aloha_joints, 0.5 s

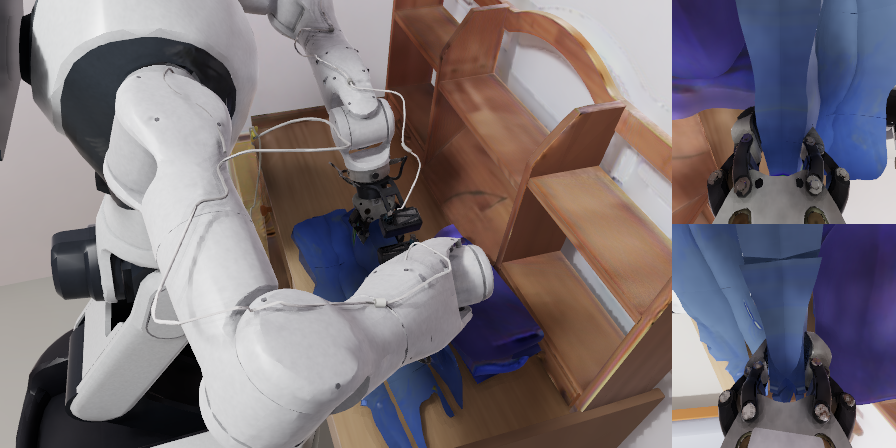R joints -15 -11 -7 -110 -51 -42 30, 324 -294 78, 10 33 -94, 100 -3 9, 41. L joints 13 -80 12 -91 27 -2 -54, 323 -95 77, 9 -33 -94, -100 -3 -8, 44. Camera 49 -735 833, 19 68 -71, 96 -28 0
[0.218, -1.394, 0.208, -1.591, 0.480, -0.030, -0.948, 0.36, -0.261, -0.188, -0.122, -1.922, -0.894, -0.728, 0.529, 0.34]

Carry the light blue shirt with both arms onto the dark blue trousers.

[0.220, -1.397, 0.208, -1.589, 0.484, -0.030, -0.941, 0.54, -0.264, -0.187, -0.128, -1.928, -0.891, -0.725, 0.529, 0.54]
